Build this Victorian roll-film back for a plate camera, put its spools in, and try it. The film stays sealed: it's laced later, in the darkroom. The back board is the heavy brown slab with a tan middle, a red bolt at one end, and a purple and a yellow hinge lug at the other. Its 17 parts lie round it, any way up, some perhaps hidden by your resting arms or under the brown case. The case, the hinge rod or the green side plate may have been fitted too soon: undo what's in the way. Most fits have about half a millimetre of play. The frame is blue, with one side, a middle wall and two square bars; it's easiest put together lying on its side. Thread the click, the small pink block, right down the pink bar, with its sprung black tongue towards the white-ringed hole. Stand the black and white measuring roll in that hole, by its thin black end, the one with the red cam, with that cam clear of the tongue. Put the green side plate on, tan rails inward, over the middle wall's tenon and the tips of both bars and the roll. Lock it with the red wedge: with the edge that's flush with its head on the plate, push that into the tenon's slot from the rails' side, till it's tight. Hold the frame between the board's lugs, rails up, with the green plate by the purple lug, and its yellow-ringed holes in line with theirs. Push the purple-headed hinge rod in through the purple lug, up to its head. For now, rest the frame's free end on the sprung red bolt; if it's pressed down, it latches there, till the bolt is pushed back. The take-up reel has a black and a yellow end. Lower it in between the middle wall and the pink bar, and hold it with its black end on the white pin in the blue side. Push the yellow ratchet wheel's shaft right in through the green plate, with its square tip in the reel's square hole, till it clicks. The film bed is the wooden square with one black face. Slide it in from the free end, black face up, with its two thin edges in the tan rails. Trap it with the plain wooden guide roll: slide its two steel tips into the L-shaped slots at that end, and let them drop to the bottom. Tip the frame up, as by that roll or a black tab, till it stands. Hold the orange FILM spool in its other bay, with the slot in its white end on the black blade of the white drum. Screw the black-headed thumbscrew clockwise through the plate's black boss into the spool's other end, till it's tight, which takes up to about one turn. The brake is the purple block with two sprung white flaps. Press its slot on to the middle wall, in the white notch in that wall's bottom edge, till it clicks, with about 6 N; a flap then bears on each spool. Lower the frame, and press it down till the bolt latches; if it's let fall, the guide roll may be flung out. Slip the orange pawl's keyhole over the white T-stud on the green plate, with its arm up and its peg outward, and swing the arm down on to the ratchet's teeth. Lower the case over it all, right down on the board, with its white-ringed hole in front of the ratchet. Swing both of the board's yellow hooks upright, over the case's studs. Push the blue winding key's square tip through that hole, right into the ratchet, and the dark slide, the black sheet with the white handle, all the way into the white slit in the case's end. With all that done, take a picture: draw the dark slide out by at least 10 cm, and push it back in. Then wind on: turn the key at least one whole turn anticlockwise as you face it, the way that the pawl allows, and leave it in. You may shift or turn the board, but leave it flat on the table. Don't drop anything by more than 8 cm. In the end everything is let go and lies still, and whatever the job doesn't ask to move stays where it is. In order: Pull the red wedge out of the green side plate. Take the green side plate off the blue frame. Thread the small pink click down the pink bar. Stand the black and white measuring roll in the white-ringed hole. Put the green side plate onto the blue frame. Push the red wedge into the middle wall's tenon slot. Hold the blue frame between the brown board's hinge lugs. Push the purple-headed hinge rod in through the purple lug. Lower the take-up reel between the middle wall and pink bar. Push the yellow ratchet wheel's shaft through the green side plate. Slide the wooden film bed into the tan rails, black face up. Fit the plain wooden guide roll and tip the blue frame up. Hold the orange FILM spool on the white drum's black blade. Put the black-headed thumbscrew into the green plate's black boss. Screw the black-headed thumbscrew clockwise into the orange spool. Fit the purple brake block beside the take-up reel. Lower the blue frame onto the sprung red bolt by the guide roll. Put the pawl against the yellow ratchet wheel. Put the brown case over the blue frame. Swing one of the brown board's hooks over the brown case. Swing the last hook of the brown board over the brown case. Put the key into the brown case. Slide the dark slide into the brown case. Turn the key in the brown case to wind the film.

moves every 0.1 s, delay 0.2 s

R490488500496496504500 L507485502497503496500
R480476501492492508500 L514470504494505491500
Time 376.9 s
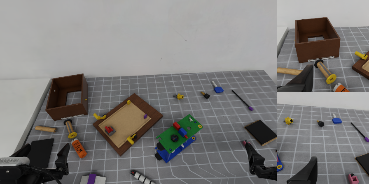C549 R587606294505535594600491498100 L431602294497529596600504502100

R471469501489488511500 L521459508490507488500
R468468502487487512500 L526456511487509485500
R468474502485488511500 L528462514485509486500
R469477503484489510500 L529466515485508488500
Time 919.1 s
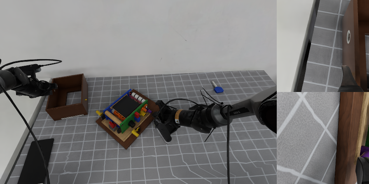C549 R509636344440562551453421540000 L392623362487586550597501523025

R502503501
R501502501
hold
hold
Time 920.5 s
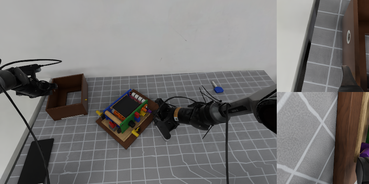C549 R509636347441563552453422541000 L392623362487586550597501523025

R492500501
R492500501
R491500502
R489499503
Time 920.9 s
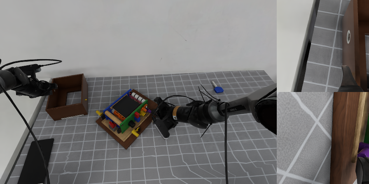C549 R508636348442563552453422541000 L392623362487586550597501523025

R488499504
R490500502
R500500500500500500500
hold
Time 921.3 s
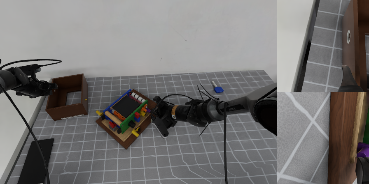C549 R507636349442563552452423542000 L392623362487586550597501523025

hold
R498500499
R498500499 L500502502
R498500499 L501505503
R498500499 L501505504
R498500499 L500506505
R498500499 L499507507
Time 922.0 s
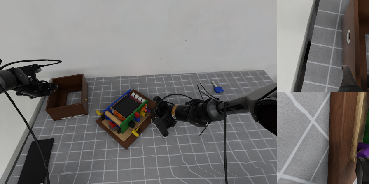C549 R507636349442564551452423542000 L392624362488586549597501523025

R498500499 L499506507
R498500499 L499505508
R498500499 L499504509
R498500499 L499503509
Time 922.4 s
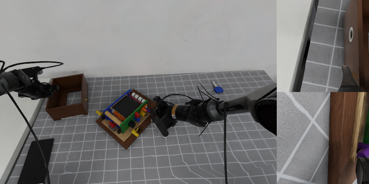C549 R507636349442564551452423542000 L392627362488587548597501523025

R498500499 L499503510
R498500499 L499504510
R498500499 L500504510
R498500499 L500504509
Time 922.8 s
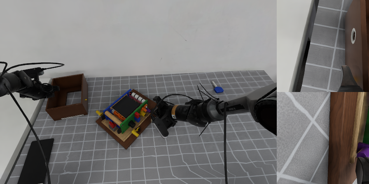C549 R507636349442564551452423542000 L392629363488587548597501523025

R498500499 L500504510
R498500499 L500503510
R498501499 L501502509
R498500499 L501502509
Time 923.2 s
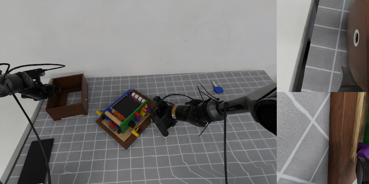C549 R507636349442564551452423542000 L391631364488587548597501523025

R498500499 L501500508
R498501499 L501499507
R498500499 L502497506
R498500499 L502497506
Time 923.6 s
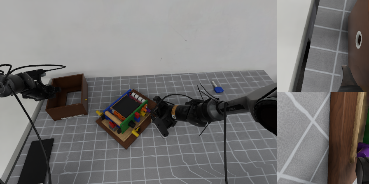C549 R507636349442564551452423542000 L391633365487587548597501523025

R498500499 L502497506
R498500499 L502497506
R498500499 L502498505
R498500499 L501499503
R498500499
R498500499
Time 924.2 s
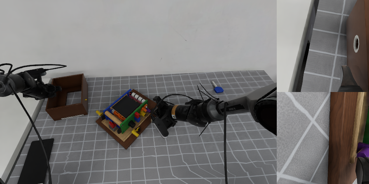C549 R507636349442564551452423542000 L391632366487586549597501523025

R498500499 L500500500500500500476
R498500499 L500500500500500500476
R498500499 L501500500500500500491
R498500499 L500500500500499501495
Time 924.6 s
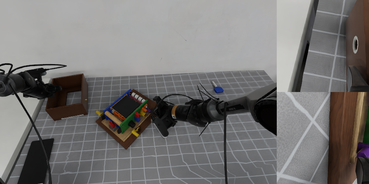C549 R507636349442564551452423542000 L391632367487586550597501523008

R498500499 L500500500500499500495
R498500499 L500500500500499500495
R498500499
R498500499
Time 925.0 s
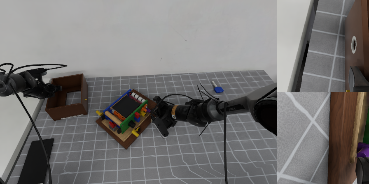C549 R507636349442564551452423542000 L391632367487586549597501523006

R498500499
R498500499
R498500499
R498500499
R498500499
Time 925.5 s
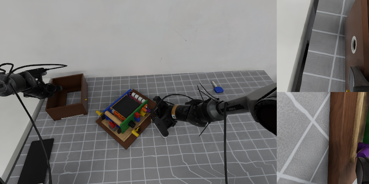C549 R507636349442564551452423542000 L391632367487586549597501524006

R498500499
R498501499 L500491500
R498500499 L500482500
R498500499 L500469500
R498501499 L501458500501501501495
R498500499 L502451503505506507495
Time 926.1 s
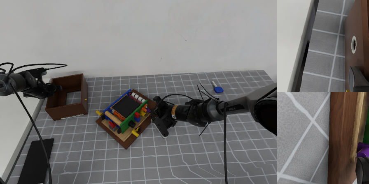C549 R507636349442564551452423542000 L391632366487587548597501524006

R498500499 L502447507509510513495
R498500499 L504449509511514517495
R498500499 L505453508511516519495
R498500499 L507455507511516519495
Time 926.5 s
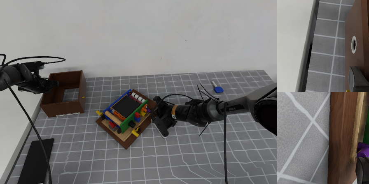C549 R507636349442564551452423542000 L392621366484585550598508517006

R498500499 L508455507511516519495
R498500499 L509453507512516519495
R498500499 L510452506512517520495
R498500499 L511451505512517520495
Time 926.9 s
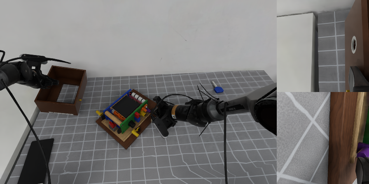C549 R507636349442564551452423542000 L395612367479578559597526501006

R498500499 L512451505512516520495
R498501499 L514451504513516519495
R498500499 L515451504513516519495
R498500499 L517451502513517520495
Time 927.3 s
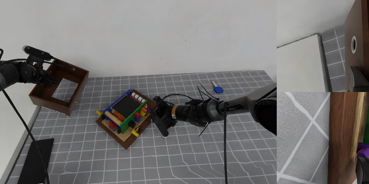C549 R507636349442564551452423542000 L398602368476569568588544486006

R498500499 L519451501513516520495
R503499498499501500540 L520451500513516520495
R509498497499503501540 L521451499513516519495
R513494505496510502540 L522452498513516518495
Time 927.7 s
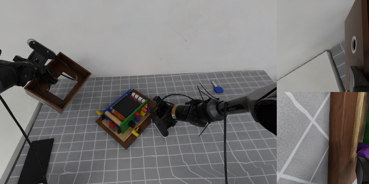C549 R507636349443564551452423542006 L404592368476558578574563475006

R518492511493516503522 L524452496514516518495
R521494514490521503508 L526453495514517519495
R522494516489523504500 L527453493514517520495
R519489516489523505500 L529454492514516520495
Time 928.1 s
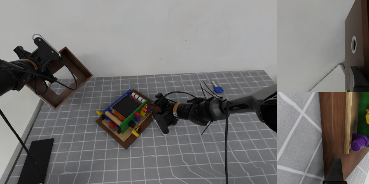C549 R510634351446564554458423549052 L410583367481547586556577470006

R516484516490523507500 L529455490514516520495
R515483514491523508500 L530457488515516520495
R514484512491522509500 L530458487515515520495
R513484510490522509500 L531460486515515519495
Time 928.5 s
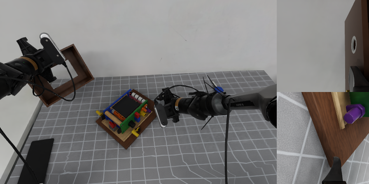C549 R518633356458570558475430566053 L419574364489537592533589468006

R512484509490522510500 L531462486515515519495
R511483506490521510500 L532466486515516519495
R510483504490521511500 L534470486514517520495
R509483503489520511500 L535474485513517520495
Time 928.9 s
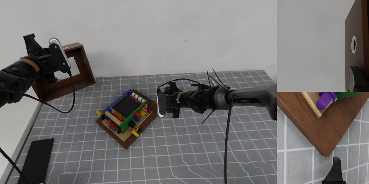C549 R523630359466573559497436577053 L428568360499527596511596473006

R508483502489520511500 L536477484513517520495
R506482500489520512500 L536479483513518520495
R504482498489520512500 L536481482513518520495
R503482496489519512500 L536482480513518519495
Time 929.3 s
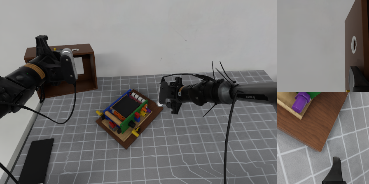C549 R527626360472577557521447582053 L439566356511522597488597480006

R502482495489519513500 L537483478514518519495
R501481494489518513500 L537484477514519519495
R499481493488518514500 L537485476514519519495
R497480491488517514500 L536487474514519518495
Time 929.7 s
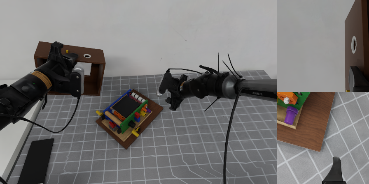C549 R529623358475581552544461581053 L450567350526518595466594491006

R496479490487517514500 L536489472515519518495
R495478488487516514500 L535491470515520517495
R493477487487516514500 L534491469515520517495
R492476486487515515500 L534492468515520516495
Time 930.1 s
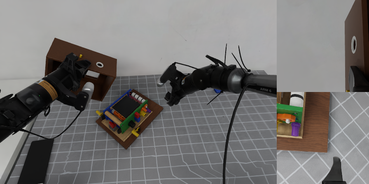C549 R529619355473585545563480575053 L461569342542517589450586507006

R490476485486515515500 L533494466516520516495
R489474484486514515500 L532496465516520515495
R488473482485514515500 L530497464516520515495
R487471481485513515500 L529498462516520514495
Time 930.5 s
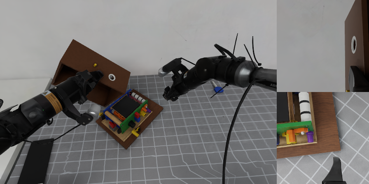C549 R527613350468587537577501564053 L471572332557517580441576526006

R486470480485512515500 L528499461516520514495
R489478485490508511500 L519495473513515509495
R488477484490507511500 L517496473513515509495
R487474482488507513500 L518498469514516509495
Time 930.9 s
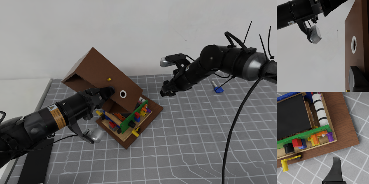C549 R524606344461588528584521550053 L480576320571519568439564546006

R489477485490505511500 L515497474513513507495
R487478482489505512500 L513497475512512506495
R484479479487505513500 L512497475512512506495
R479483477484505516500 L509494482511509505495
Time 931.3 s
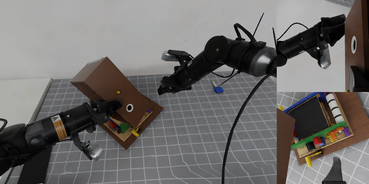C549 R521601339454586521584536540053 L485579312579521558442556559006

R476487477483505517500 L506491489510506503495
R476492480484505518500 L502489496508503501495
R476497481483505518500 L501488498508502500495
R477500483483506518500 L501488499507501500495
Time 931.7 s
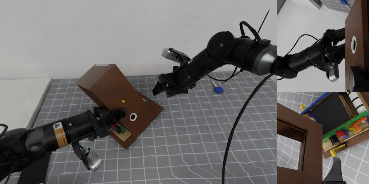C549 R514597333442581510580554527053 L488581306582523552444551565006

R479501485484505516500 L500488499507501500495
R485500489489503512500 L500490500506501500495
R487499492490503511500 L500492501504500499495
R488498493491503511500 L500494502
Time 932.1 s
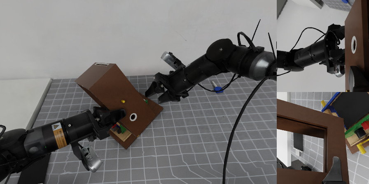C549 R507597328429570502570571510053 L488580306583522552445548568006

R489498493491504511500 L500495502
R491499494493502509500 L500497502
R491498495493503509500 L500498501
R490497496492504510500
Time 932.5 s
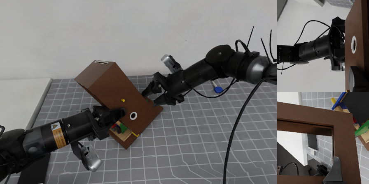C549 R504597326422563499563578499053 L488579306583520552445547569006

R490497496490505511500
R493497498493503508500
R496498498496501505500
R497499497499500503500
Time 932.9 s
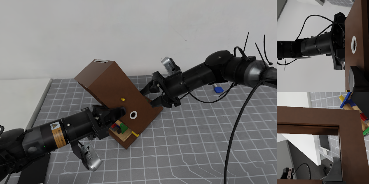C549 R501597325417555499555583488053 L488578306583519552445547569006

R498499497
R498499497
R498499497
R499499497
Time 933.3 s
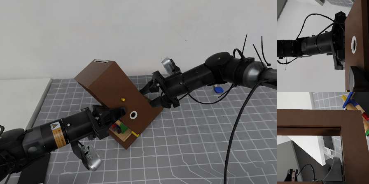C549 R500597325415553499553584486053 L488578306583520552445547569006

R499499498
R499499498
R499499499
hold
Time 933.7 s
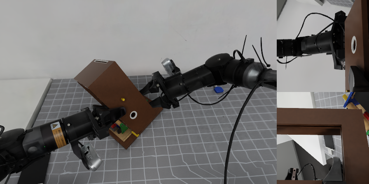C549 R500597325415552498552584486053 L488578306583520552445547569006

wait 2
R497501499500499500500
R495503499499498500500
R495504500
R493504501
R492504501
R492502502
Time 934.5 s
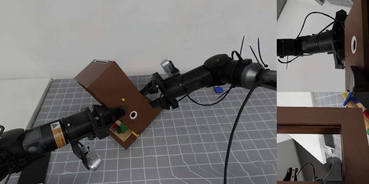C549 R499598324415552497552584485053 L488578306583520552445547569006

R492503503
R492504505
R493504506
R493504506
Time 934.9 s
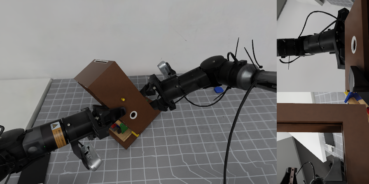C549 R497598323415552495552584485053 L488578306583520552445547569006

R492504506
R492503506
R492504505
R491504504
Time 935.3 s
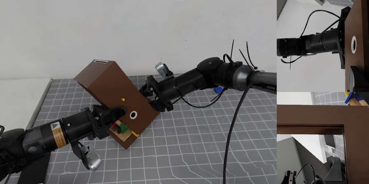C549 R495600324415552495552584485053 L488578306583520552445547569006

R492504503
R492504503
R493503503
R494503503
